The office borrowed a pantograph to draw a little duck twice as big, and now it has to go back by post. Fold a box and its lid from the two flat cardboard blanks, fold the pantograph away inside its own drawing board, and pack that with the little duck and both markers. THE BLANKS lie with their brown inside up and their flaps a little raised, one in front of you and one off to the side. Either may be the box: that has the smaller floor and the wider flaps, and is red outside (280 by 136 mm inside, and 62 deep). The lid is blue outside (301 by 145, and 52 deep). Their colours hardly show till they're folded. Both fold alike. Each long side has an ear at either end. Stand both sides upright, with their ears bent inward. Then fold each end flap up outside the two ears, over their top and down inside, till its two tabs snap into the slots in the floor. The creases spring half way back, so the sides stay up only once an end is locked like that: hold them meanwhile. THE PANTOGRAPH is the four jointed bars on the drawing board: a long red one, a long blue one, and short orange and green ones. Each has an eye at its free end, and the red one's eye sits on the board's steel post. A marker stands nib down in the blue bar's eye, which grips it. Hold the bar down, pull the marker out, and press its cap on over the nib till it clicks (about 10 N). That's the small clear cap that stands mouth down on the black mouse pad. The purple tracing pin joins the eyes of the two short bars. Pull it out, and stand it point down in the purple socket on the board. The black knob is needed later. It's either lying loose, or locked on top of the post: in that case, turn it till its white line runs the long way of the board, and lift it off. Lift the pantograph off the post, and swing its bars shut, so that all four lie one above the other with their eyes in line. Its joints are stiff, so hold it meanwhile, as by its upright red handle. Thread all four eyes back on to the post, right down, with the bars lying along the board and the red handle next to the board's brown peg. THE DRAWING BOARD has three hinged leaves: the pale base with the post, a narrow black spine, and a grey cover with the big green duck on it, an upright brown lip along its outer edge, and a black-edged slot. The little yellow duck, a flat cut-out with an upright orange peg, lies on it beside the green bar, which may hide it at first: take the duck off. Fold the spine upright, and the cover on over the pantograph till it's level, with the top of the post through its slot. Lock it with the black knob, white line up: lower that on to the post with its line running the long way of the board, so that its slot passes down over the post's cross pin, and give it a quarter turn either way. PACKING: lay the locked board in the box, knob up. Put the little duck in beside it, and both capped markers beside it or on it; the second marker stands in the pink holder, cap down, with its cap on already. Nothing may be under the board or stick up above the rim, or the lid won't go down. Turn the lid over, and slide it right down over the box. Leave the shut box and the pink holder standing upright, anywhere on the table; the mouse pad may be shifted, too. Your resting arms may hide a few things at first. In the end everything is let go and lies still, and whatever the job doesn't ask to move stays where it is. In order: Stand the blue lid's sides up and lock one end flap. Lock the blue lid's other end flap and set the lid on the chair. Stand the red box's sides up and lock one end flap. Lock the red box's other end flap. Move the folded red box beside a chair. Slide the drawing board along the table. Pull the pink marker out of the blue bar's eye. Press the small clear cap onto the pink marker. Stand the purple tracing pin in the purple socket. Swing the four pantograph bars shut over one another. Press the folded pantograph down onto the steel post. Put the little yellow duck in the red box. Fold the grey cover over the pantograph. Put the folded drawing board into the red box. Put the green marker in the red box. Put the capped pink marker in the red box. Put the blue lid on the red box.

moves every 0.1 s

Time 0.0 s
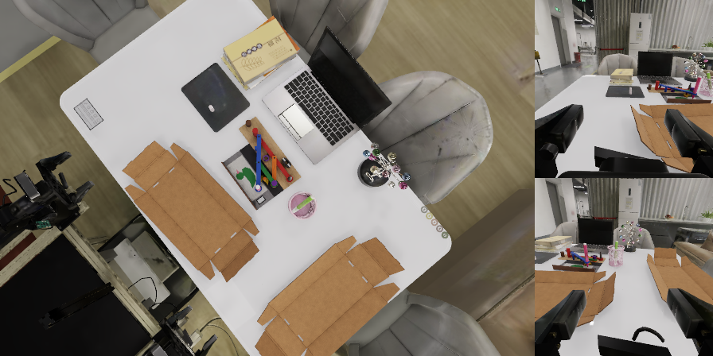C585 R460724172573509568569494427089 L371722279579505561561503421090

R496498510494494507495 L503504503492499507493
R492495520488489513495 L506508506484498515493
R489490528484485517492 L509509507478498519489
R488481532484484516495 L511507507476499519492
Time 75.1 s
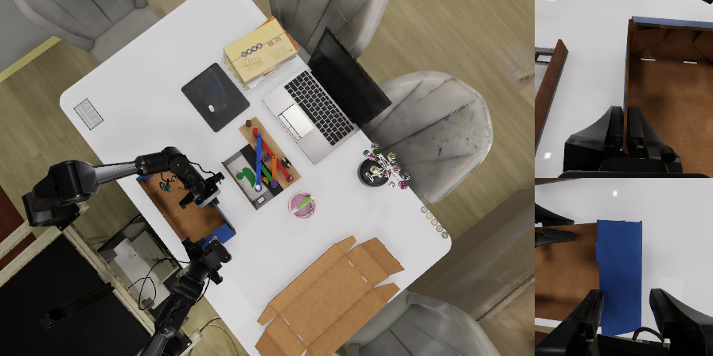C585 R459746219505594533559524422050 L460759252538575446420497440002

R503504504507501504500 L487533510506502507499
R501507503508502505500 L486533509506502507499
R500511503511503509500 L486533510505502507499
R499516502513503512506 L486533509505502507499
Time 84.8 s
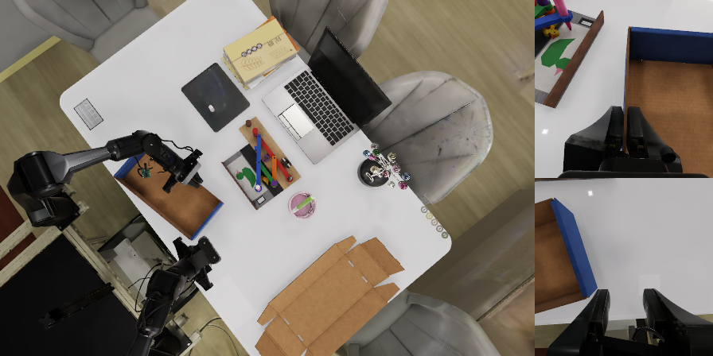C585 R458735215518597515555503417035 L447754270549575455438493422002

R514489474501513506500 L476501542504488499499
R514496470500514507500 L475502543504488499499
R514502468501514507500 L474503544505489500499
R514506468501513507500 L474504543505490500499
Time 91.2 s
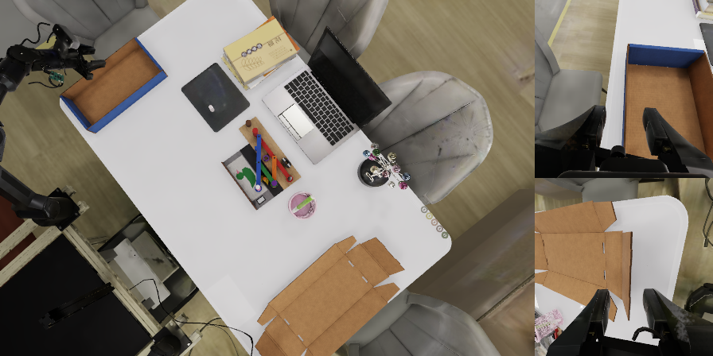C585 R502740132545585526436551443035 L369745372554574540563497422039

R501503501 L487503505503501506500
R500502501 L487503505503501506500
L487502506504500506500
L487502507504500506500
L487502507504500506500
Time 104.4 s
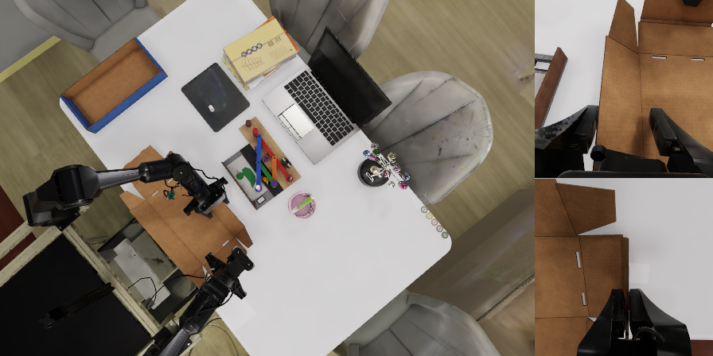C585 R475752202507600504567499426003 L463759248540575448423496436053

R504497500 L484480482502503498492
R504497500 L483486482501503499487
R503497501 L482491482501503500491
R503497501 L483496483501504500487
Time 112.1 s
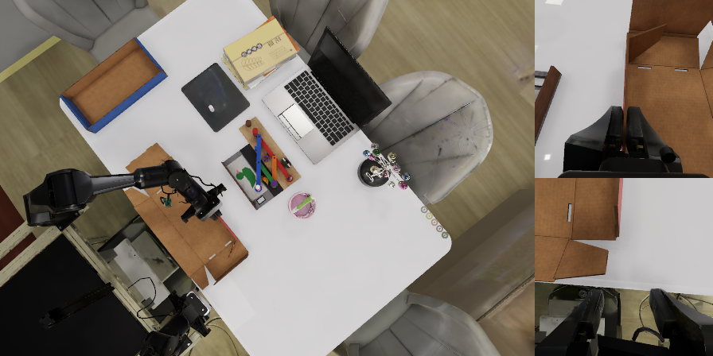C585 R452758177529593524569497428049 L463755243542574447422498437002

R518502520501505501500 L500503500
R517493522500504501500 L500502500
R514486524500504501500 L500502500
R510481525499504501500 L500503500
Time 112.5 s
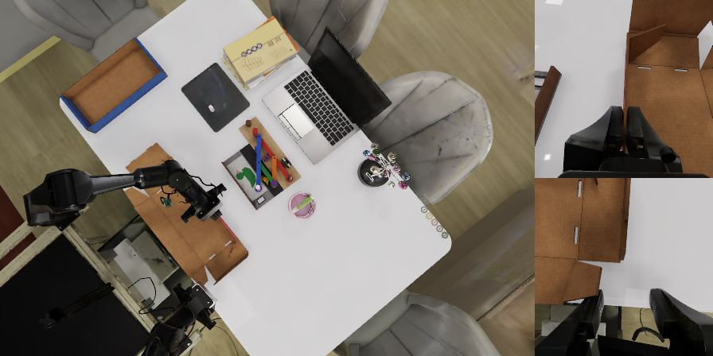C585 R456755183530592524570496428049 L463755243542574447422498437002

R508479525499505501500 L500503500
R497484507498505503500 L500502500
R487489488496506505500 L500502500
R481495479493503506505 L500503500
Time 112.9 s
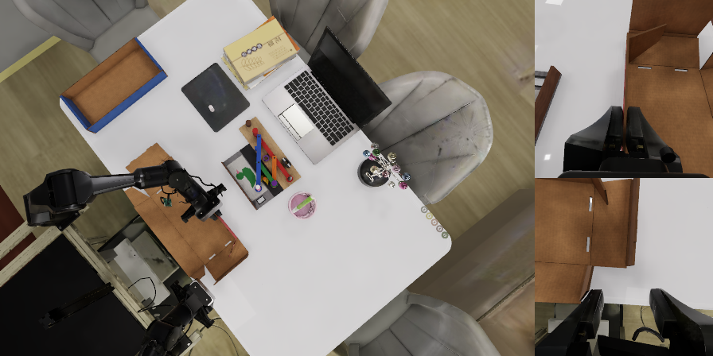C585 R455749185528593522569496428050 L463755243542574447422498437002

R480498478492500506505 L500502500
R481505488489491506521
R482510497488484506519 L500501500
R484515504488480506524 L500500500
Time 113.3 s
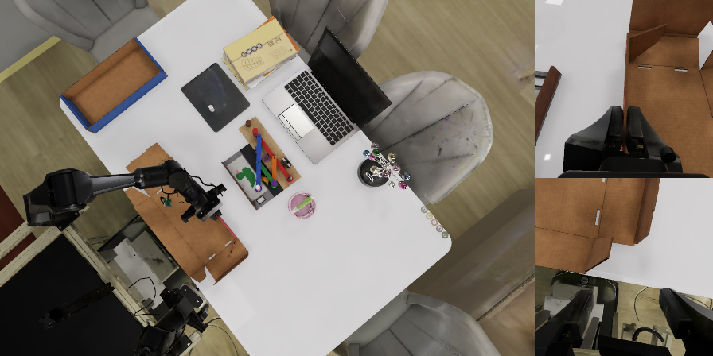C585 R448749181520596518580495440075 L463755243542574447422499437002

R487516508489480505515 L501500500
R492523508492489504508 L501499500499499501499
R496529507496498503500 L501498499
R499524505498503502500
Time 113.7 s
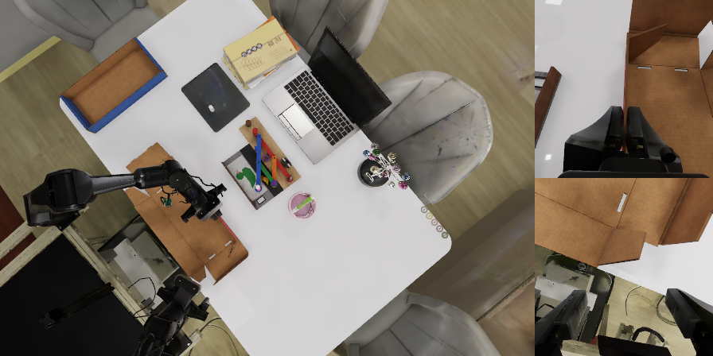C585 R445755184514598515589494454086 L463755243542574447422499437002

R500517501498505502500
R501510500498505501500
R501508499497505501500
R501508498497505502500
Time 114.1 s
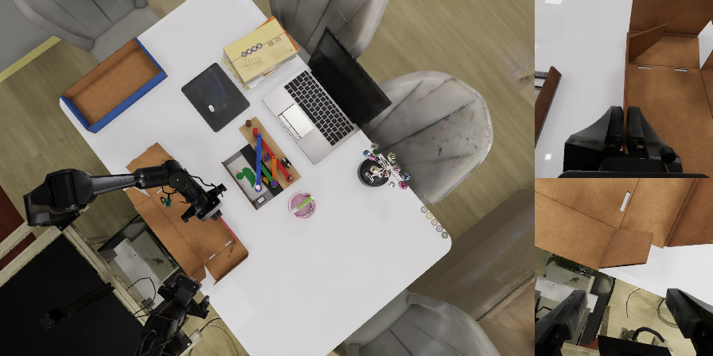C585 R445756184514598516589495454086 L463755243541574447422499437002

R501508498497505501500
R501507498497505501500
R501507498497505502500
R501507498497505501500
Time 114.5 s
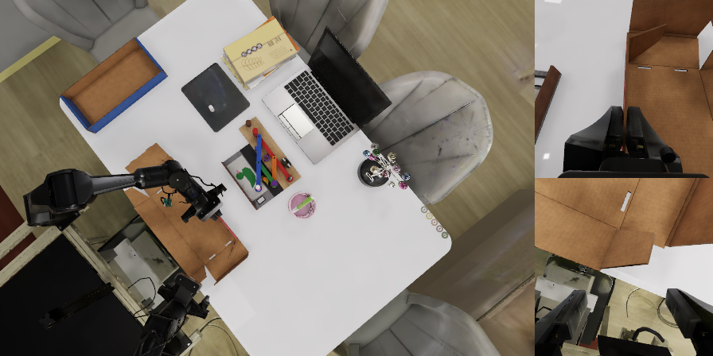C585 R445756184514598516589495455086 L463755243541574447423498437002

R501507498497505501500
R501507498497505501500
R501507498497505501500
R501507498497505501500
R501516498496507503500 L498505501500500502499
R501524498495509504500 L496511503500501504499
R513522509496509503500 L493517503501501506499
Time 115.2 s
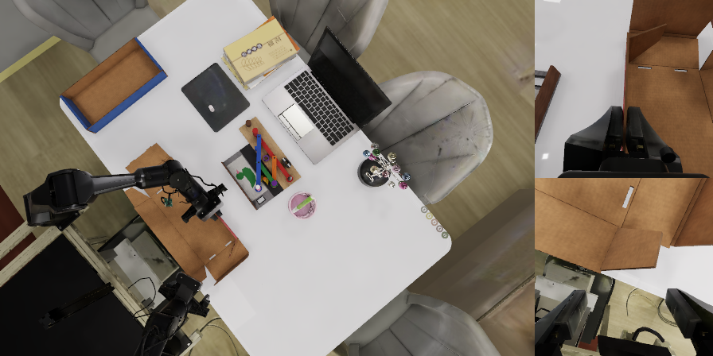C585 R445759184513598514589495454087 L464755243541574446423497437002

R524515519498510503500 L489523503502502507499
R524506519499510503500 L486529504503503508499
R519500515500508503500 L483534504504503509499
R513497509500507503500 L483533503504504509499
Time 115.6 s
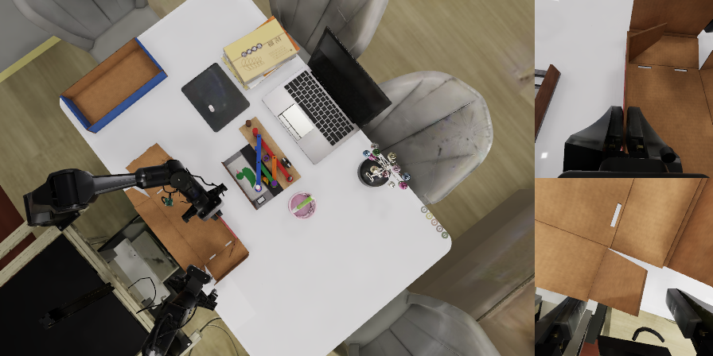C585 R450761188511599512587497451087 L464755243540575447423496437002

R512493510501507501500 L483532502503504509499
R516489514502508501500 L483532501503504509499
R519487517503508502500 L482532500502504508499
R523488521505508504500 L482532500502504508499
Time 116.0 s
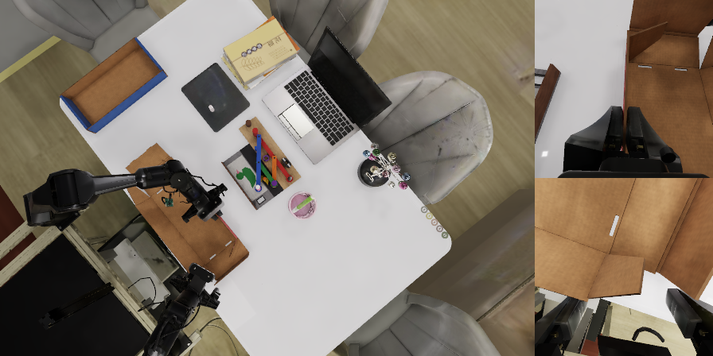C585 R452757191509599513587499451087 L464755243539575447423496437002

R525492523506508505500 L482532499502504509499
R525496522505504505500 L481532499502504509499
R523498520504499504500 L481532499501504509499
R518499521503494503500 L481532498501504509499
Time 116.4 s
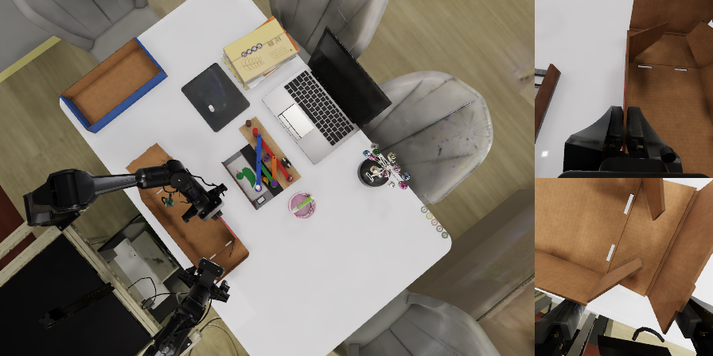C585 R459755197504598518589504455087 L464755243539575447423496437002

R514499522502492502500 L482531498501504508499
R509494523501492493494 L482531497501504508499
R506489524502494483494 L482531497501504508499
R501488524503497481493 L482531496501504508499
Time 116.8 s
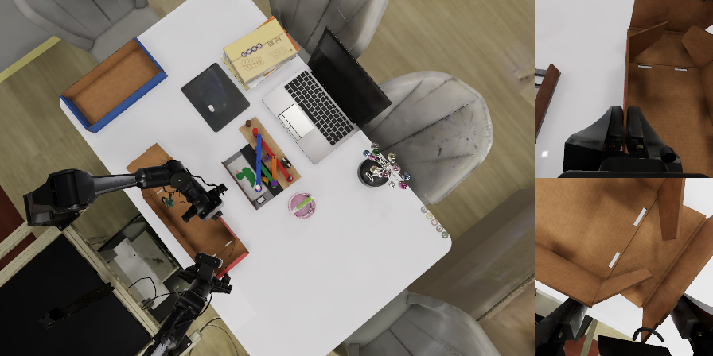C585 R459755200509598515595495471081 L464755243539575447423496437002

R500488525505498482495 L482530496501504508499
R497489527508499484494 L483530495500504508499
R495489529509498486500 L483530495500504508499
R492490530508495485492 L483529495500504508499
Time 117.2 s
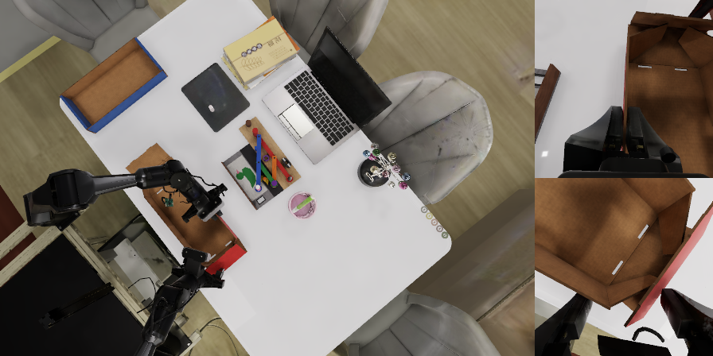C585 R458753203526595516595478479074 L464755243539575447423496437002

R490490530507492484493 L483529494500504508499
R489492529508489485490 L483529494500504508499
R489494528508487487492 L483529494500504508499
R491496524506486488491 L483529494500504508499
